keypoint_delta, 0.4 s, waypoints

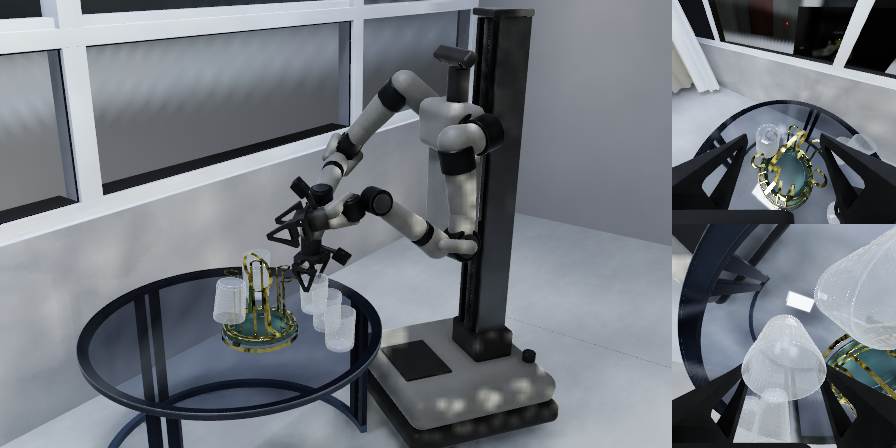R -67 819 1776, 0 100 0, -35 0 -94, 76. L -145 595 1600, -95 26 16, 14 -8 99, 88. Camera 901, 0 34 94, 100 0 0

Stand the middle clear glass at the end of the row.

R500500500505500513496500487 L500499500502499506500500498
